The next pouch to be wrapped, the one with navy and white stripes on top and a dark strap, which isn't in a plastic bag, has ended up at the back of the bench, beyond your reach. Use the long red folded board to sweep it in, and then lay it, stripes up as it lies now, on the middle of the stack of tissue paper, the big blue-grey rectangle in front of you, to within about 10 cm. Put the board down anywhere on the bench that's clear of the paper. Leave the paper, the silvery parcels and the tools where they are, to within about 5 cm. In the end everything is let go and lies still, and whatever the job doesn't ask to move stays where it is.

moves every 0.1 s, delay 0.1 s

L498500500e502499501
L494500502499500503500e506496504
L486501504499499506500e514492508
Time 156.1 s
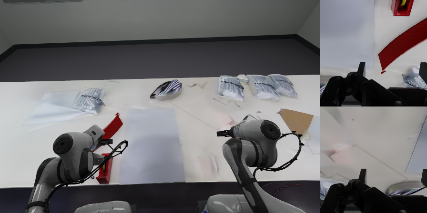C550 R596689355498589546400500495089e586643206 L416692344498589546400501493089e440644197

L476502506498499510500e523486515
L465502509496499514500e533480523
L456504510494499517500e540474532
L448505512492500520500e543469542
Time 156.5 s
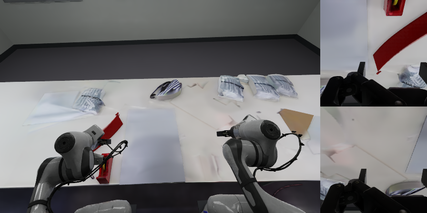C550 R596689355498589546400500495089e586643206 L409693345489589544401492493089e446642201

L442506514489501521500e544465553
L437509515486502522500e542463563
L433513516484504521500e537462573
L431518516481506520500e529462582
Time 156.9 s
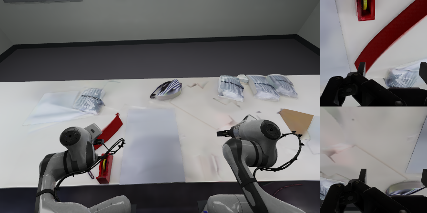C550 R596689355498589546400500495089e586643206 L393696346471590534404471495089e457634215

L429525515479508518500e519464589
L428531514477510515500e507466593
L427538513477512511500e494469595
L428544511477514507500e479473594
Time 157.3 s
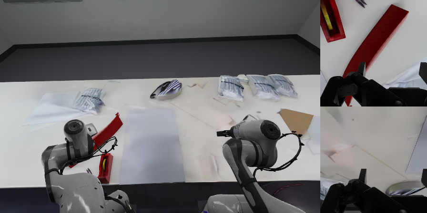C550 R596689355498589546400500495089e586643206 L373706347459589518410457510089e462626237

L429549510478515504500e465477590
L433553509480517500500e452482582
L437555509483518497500e440487572
L441555509486519494500e430491561
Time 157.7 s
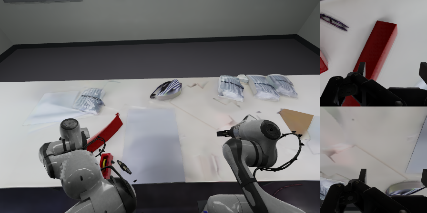C550 R596689355498589546400500495089e586643206 L354721346459591505414459532089e454620260

L444554510491520492500e422495547
L448549512495520490500e417499533
L451543513500520490500e415503519
L453535515504519491500e416506505
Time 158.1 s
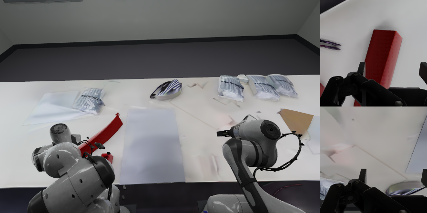C550 R596689355498589546400500495089e586643206 L339737345467594504419469550089e435619271

L454526516507518492500e420509494
L454517516510516494500e425512485
L453506516512515496500e431514475
L450494515515514498500e436515464
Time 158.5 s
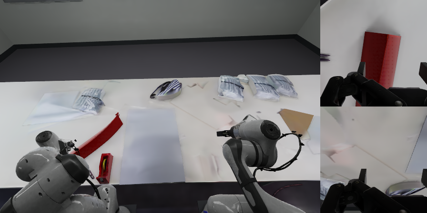C550 R596689355498589546400500495089e586643206 L328745346474596514425471559089e416621269

L447483513517513500500e442515457
L449477511518511502500e450516454
L456474510517509503500e459515456
L463473508515508504500e468514460
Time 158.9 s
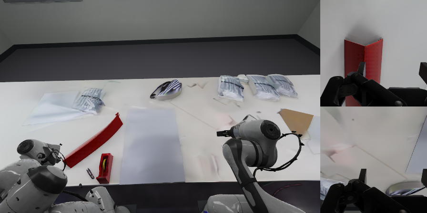C550 R596689355498589546400500495089e586643206 L313740346475592531431460561089e404624260

L469474506512506504500e476512466
L476476505509505504500e483510473
L483482504506504503500e489507481
L490487505504503502500e493505488
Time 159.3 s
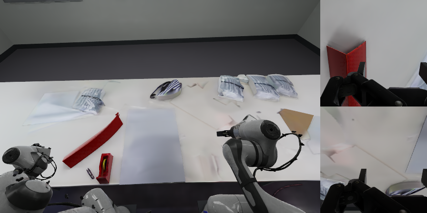C550 R596689355498589546400500495089e586643206 L305735346473587541435452559089e398626251

L495491504502503502500
L497493504
L498494503
L497495501
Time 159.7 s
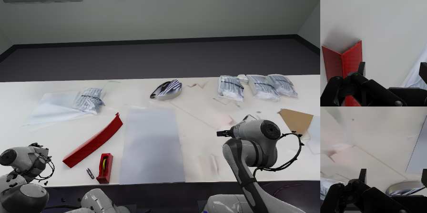C550 R596689355498589546400500495089e586643206 L305734347473586543436451559089e397627249

L497495501
L497496500
L497497500
hold
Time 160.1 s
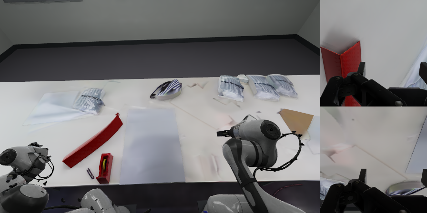C550 R596689355498589546400500495089e586643206 L304732347472586543437450560089e397627249

hold
hold
hold
hold
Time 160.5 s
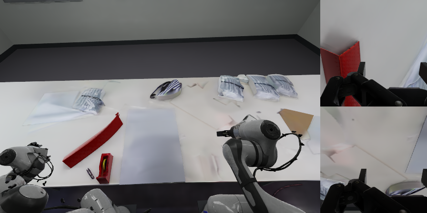C550 R596689355498589546400500495089e586643206 L304732347472586543438450560089e396628248

hold
L500515496504502499460
L499529493509505498460
L498539491512507497460
L499549491515509496462
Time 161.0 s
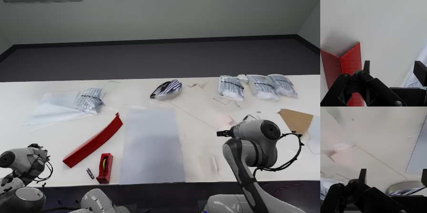C550 R596689355498589546400500495089e586643206 L303736345473584546439448560064e392631244

L501553494518510495473
L502550497518509496483
L502549498519509496494
L501548499519509496500
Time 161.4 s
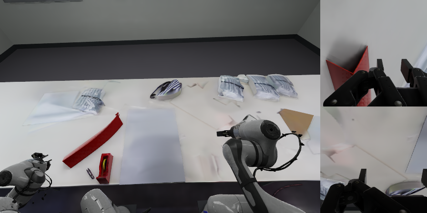C550 R596689355498589546400500495089e586643206 L303751340481578560443442558037e381646230

L500543500518508496500
L499544504518508497500
L500546508518509497500
L501536510514507497500
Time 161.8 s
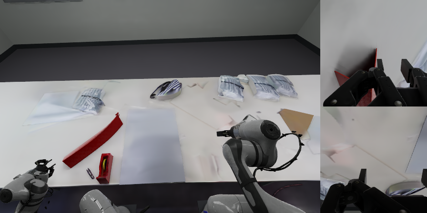C550 R596689355498589546400500495089e586643206 L303764338488568572447435554037e374666217

L507532519513507497500
L511529527511506497500
L516525533508506497500
L518522534505504498500
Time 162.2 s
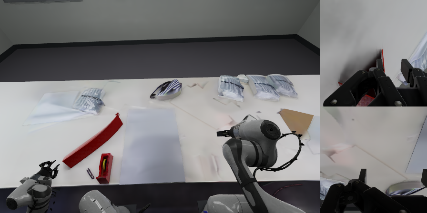C550 R596689355498589546400500495089e586643206 L306772344495558581448429547037e370684212

L515517528502503498500
L513513524
L510510520
L509510516
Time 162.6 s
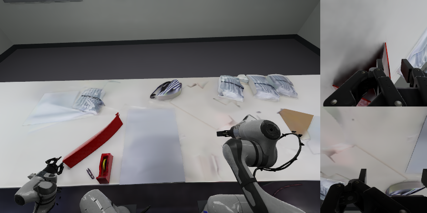C550 R596689355498589546400500495089e586643206 L309774351497556583449428547037e367690213

L509510514
L509510511
L509509510
L509508509
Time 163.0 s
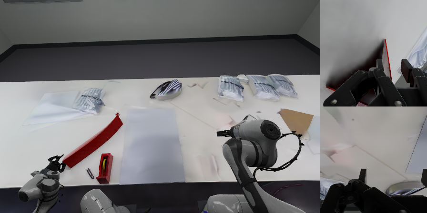C550 R596689355498589546400500495089e586643206 L311775354498555583450427547037e366690216

L510508508
L510507507498498499500
L508507505498498499500
L507506503498498499500
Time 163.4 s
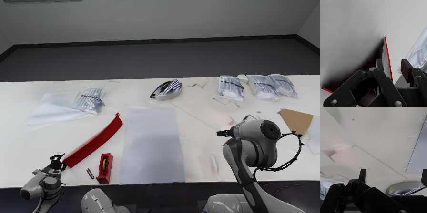C550 R596689355498589546400500495089e586643206 L312775357497555583450427547037e365690217

L507506501497499498463
L507506501497499498463
L507506501497499498466
L507506501497499498477
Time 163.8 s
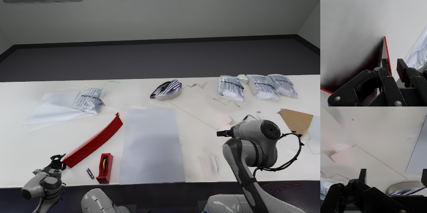C550 R596689355498589546400500495089e586643206 L312775357497555583450427547013e364690218

L506505500497499499487
L504504499498499499493
L503503498498499500493
L502503497498500500493
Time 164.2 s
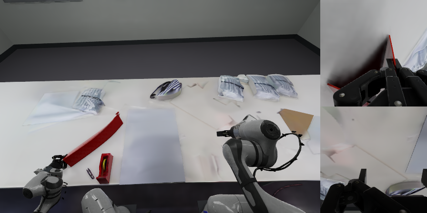C550 R596689355498589546400500495089e586643206 L313776358497556583448428547007e364689219

L502504497
L501504497
L501504497
L501503498
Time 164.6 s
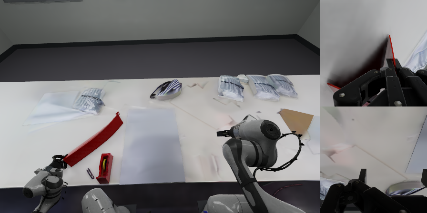C550 R596689355498589546400500495089e586643206 L313776358497557582449428547007e364687220

L501503498
L500503498
L500503498
L500503498
L500503498
L500503498
L500503498
L500503498
L509499509496497497493
L517494520493494494493
L521492525492493493493
L527490534491493492493
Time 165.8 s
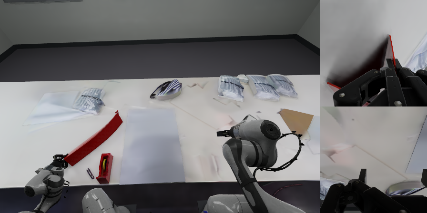C550 R596689355498589546400500495089e586643206 L316775361495559581444432547007e363683225

L528489537490493491493
L526488536491493491493
L526489537491493491493
L527490537492492491493
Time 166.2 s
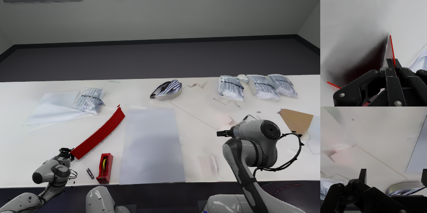C550 R596689355498589546400500495089e586643206 L324774372497566575435441549007e361670242

L528492538493492490493
L521494527495494493493
L521495528496494493493
L522496530495493491493
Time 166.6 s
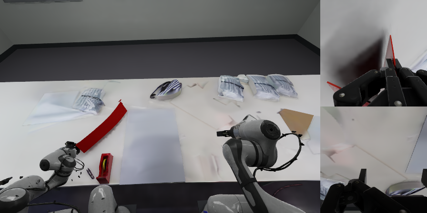C550 R596689355498589546400500495089e586643206 L331772382497571570429449549007e363661257

L526497536495492490493
L521497531496494492493
L523497534496494492493
L524497536496494491493
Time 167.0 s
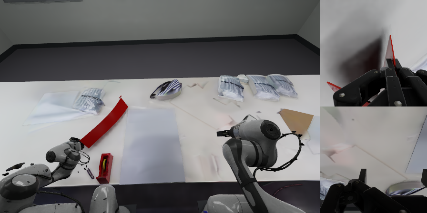C550 R596689355498589546400500495089e586643206 L338771391498575566422457546007e367656269

L527499539495493489493
L523500532496495490493
L526501533496495490493
L528502534495495489493
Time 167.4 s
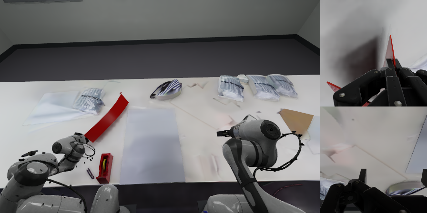C550 R596689355498589546400500495089e586643206 L343769399498576565418462542007e371653278

L532503537494494488493
L527504530495496490493
L529504532496496491493
L531506533497495492493
